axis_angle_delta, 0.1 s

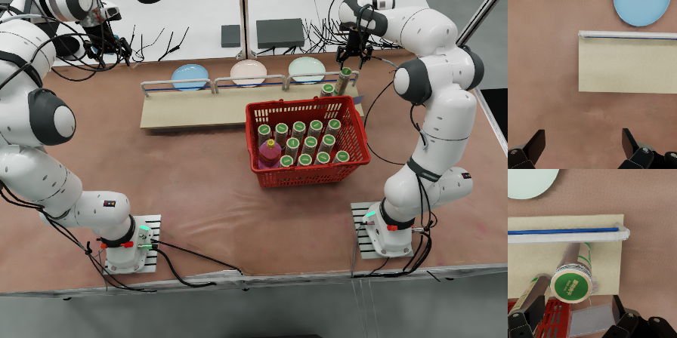R 626 -455 231, -25 -1 -97, -5 -100 2, 80. L 549 496 398, -9 0 -100, 1 -100 0, 89. Camera -293 11 1165, 44 -1 -90, -6 -100 -2

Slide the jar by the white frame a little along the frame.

right position: 0.6 0.9 -0.6; rotation: 0.59 0.15 -0.80 1.9; gripper: 8.0
